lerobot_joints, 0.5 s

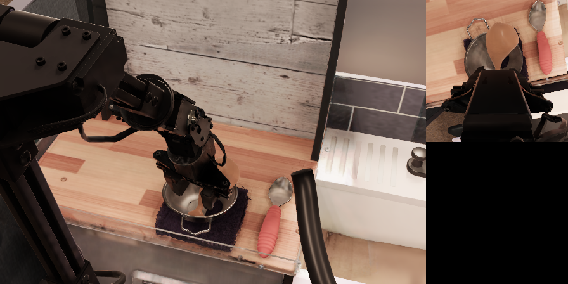R joints -4 -8 56 -2 25 10, 230 -14 66, 30 -2 -95, -21 -98 -5, 33. Camera -211 -176 560, 71 23 -66, 30 -95 0
{"j1.pos": -3.6, "j2.pos": -8.3, "j3.pos": 56.0, "j4.pos": -2.1, "j5.pos": 25.4, "j6.pos": 10.2, "grip.pos": 64}

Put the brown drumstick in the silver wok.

{"j1.pos": -3.3, "j2.pos": -1.8, "j3.pos": 56.2, "j4.pos": -4.9, "j5.pos": 18.8, "j6.pos": 13.0, "grip.pos": 64}
